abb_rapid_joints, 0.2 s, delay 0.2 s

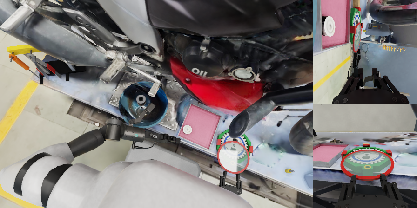R joints -44 4 13 -70 26 -60 40, 189 -279 21, 99 17 0, 17 -99 0, 49. L joints 23 39 27 -106 -95 38 -17, 225 -3 110, 24 -95 -20, 7 -19 98, 18. Camera 106 39 904, 28 12 -95, 38 -92 0
T_ROB_R: MoveAbsJ [-43.5,4.5,13.5,-69.8,26.0,-60.3,39.8], vmax, fine, tool0;
T_ROB_R: g_MoveTo 48.6;
T_ROB_L: MoveAbsJ [22.6,39.0,26.9,-106.5,-95.4,37.7,-16.6], vmax, fine, tool0;
T_ROB_L: g_MoveTo 18.1;

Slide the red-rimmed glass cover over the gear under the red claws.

T_ROB_R: MoveAbsJ [-42.3,3.6,14.0,-72.0,23.2,-57.4,37.9], vmax, fine, tool0;
T_ROB_R: g_MoveTo 49.3;
T_ROB_L: g_MoveTo 19.2;
